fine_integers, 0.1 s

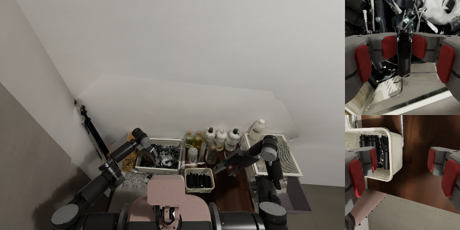R 355 -334 154, 4 37 -93, 0 -93 -37, 95. L 494 145 32, 6 -13 -99, -58 -81 7, 17. Camera -126 -27 1223, 69 2 -73, 0 -100 -2
35524,-33387,15366,-27628,168,-567,9492,49387,14542,3152,28903,-9286,1434,1747

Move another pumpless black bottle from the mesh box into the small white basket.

35330,-33514,15210,-27680,116,-484,9474,50062,13961,8469,28964,-9300,1663,1658
